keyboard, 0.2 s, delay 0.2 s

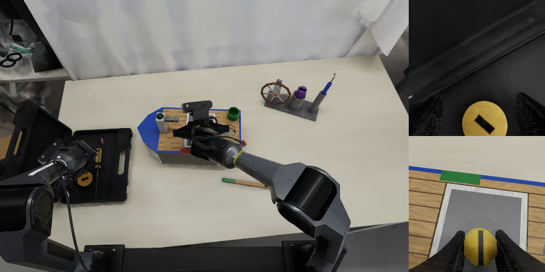R -22 713 390, -6 78 63, 100 0 9, 26. L -438 790 267, -50 86 7, 40 16 90, 65. Camera 866, -1 90 45, 100 1 0

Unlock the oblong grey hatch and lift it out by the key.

R> q12 x26
